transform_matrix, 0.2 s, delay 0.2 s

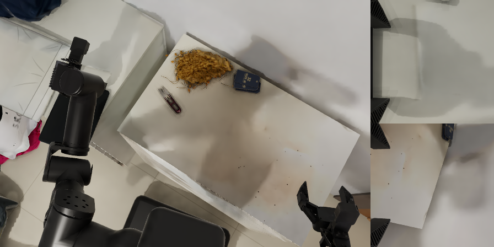R 377 -344 113, 79 19 -58, 25 -97 3, 103. L 443 510 -58, 28 1 -96, 6 -100 1, 103. Camera 150 10 1200, 21 9 -97, 38 -93 0
right matrix: 0.554 0.250 0.794 0.377 0.169 -0.968 0.187 -0.344 0.815 0.030 -0.579 0.113; gripper: 0.103
left matrix: 0.958 0.061 0.282 0.443 0.060 -0.998 0.011 0.510 0.282 0.006 -0.959 -0.058; gripper: 0.103

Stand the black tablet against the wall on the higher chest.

left matrix: 0.959 0.064 0.275 0.446 0.059 -0.998 0.024 0.513 0.276 -0.007 -0.961 -0.024
